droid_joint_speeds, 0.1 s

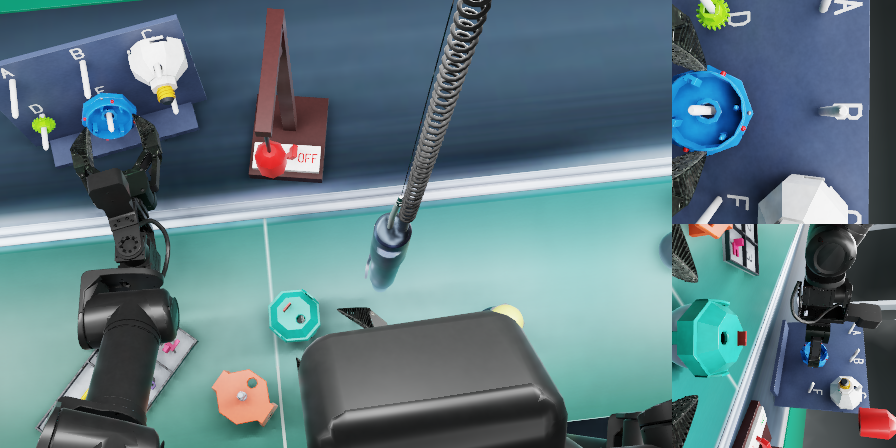R joints -3 -20 74 -59 -11 -43 -23, 255 72 56, 71 68 -17, 69 -72 1, 95. L joints -16 18 -20 -47 27 -27 13, 607 351 109, 97 19 -17, 19 -98 0, 71. Camera 69 50 1217, 29 -3 -96, -11 -99 0

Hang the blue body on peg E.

[0.00, 0.00, 0.00, 0.00, 0.00, 0.00, 0.00, 0.00, -0.03, 0.08, -0.19, 0.01, 0.11, -0.03, 0.07, 0.39]
